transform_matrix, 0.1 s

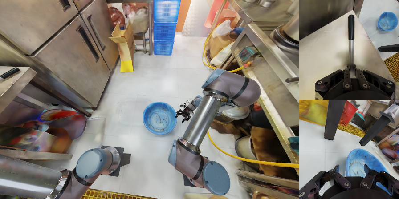R 405 -250 197, -55 56 -63, 30 83 47, 88. L 271 949 821, 0 0 -100, -50 -87 0, 18. Camera 57 -10 1208, 49 8 -87, 10 -99 -4
right matrix: -0.781 0.303 -0.546 0.405 -0.069 0.827 0.557 -0.250 0.621 0.473 -0.625 0.197; gripper: 0.088
left matrix: 0.865 -0.501 -0.002 0.271 -0.502 -0.865 -0.004 0.949 0.000 0.004 -1.000 0.821; gripper: 0.018

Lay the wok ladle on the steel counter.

right matrix: -0.781 0.303 -0.546 0.405 -0.068 0.828 0.557 -0.250 0.620 0.472 -0.626 0.197
left matrix: 0.865 -0.501 -0.001 0.270 -0.501 -0.865 -0.001 0.948 0.000 0.002 -1.000 0.819; gripper: 0.000
